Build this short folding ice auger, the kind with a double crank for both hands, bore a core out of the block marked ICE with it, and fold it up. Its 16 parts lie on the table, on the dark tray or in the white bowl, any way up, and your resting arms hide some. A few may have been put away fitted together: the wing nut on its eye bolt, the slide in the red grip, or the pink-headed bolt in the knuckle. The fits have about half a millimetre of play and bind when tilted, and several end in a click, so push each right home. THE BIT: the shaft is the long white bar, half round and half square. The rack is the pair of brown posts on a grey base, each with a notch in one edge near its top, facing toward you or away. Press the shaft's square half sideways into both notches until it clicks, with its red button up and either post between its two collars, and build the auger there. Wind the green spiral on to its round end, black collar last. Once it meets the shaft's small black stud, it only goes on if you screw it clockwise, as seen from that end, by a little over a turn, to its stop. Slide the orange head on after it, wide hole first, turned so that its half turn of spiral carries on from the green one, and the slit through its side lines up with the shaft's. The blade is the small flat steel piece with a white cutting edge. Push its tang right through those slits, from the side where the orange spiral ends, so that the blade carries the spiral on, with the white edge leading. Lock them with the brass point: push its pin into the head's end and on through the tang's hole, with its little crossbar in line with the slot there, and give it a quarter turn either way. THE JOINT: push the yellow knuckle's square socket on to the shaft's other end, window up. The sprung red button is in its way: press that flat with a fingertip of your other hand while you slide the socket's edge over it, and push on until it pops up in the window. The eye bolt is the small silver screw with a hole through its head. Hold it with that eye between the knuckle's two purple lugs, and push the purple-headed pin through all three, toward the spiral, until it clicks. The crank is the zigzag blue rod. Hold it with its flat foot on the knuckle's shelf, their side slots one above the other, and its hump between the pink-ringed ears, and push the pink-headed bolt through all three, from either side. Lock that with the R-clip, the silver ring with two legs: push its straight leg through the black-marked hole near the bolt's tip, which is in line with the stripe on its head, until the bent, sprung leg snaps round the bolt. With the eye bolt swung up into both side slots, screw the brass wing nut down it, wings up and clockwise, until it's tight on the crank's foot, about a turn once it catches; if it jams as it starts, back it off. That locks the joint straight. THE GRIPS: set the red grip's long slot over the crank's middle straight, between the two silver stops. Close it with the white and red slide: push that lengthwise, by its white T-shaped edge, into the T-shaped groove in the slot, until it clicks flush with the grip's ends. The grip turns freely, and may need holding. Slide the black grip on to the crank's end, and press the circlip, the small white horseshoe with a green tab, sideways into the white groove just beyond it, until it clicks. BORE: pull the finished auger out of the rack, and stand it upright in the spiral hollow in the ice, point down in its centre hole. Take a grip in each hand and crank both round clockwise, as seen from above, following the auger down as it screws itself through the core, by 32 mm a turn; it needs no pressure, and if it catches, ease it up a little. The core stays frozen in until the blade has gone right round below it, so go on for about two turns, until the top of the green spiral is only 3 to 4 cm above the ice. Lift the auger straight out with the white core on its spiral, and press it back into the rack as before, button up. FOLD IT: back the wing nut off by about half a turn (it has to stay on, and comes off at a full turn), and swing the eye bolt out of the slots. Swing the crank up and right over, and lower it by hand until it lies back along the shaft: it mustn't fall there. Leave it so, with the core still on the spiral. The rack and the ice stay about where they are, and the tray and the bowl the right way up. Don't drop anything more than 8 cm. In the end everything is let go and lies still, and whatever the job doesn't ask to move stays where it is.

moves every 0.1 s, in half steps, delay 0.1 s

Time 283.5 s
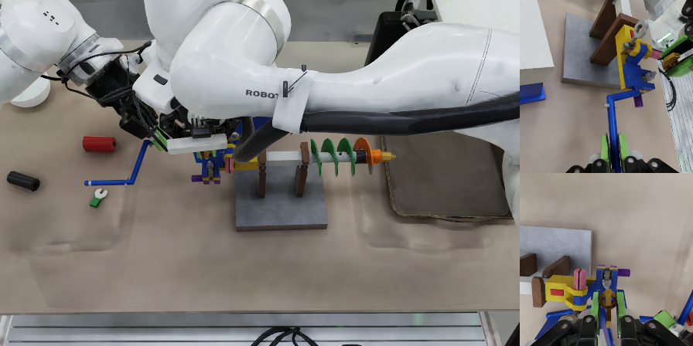C559 R480665359501599490401500488019e583601307 L458679373560570461504449414010e403586289

R500506498
R502496500
hold
hold
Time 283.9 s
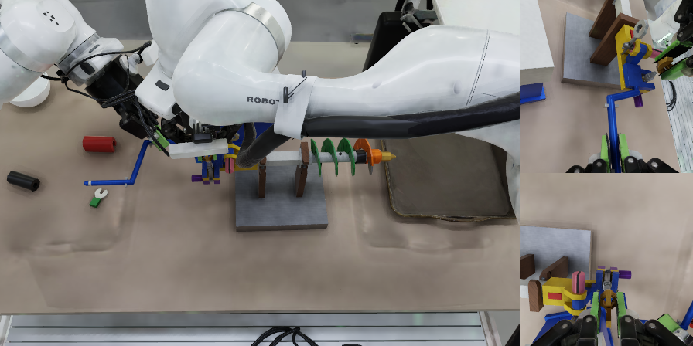C559 R480666359501600490401500488019e584601307 L458679373560570461504449414010e403586289

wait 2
R502504499
R502510499
R502514499
R500516498
R500516498504500501490
R500514498506500501490
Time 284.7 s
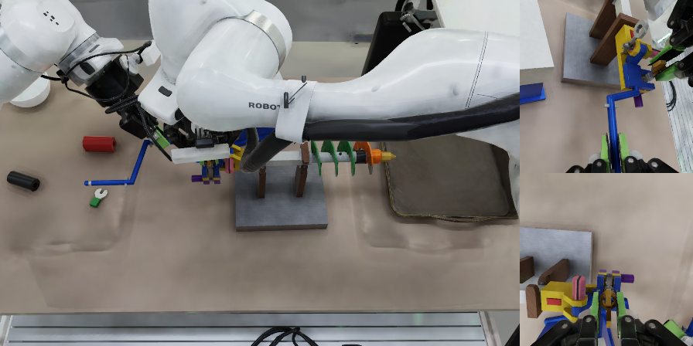C559 R481670358501600491401500488019e585600307 L458679373560570461504449414010e403586289

R501510496512500501490
R501506494516500502490
R501508494512500501490
R503510497
